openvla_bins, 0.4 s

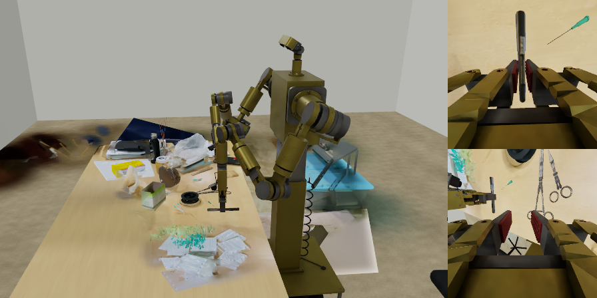R -15 93 1905, 10 98 -16, -17 17 97, 33. L -6 261 1745, 1 94 35, -1 -35 94, 12. Camera 862, 0 -94 -34

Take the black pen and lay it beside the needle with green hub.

128 128 128 128 128 128 105 128 129 130 128 128 128 31
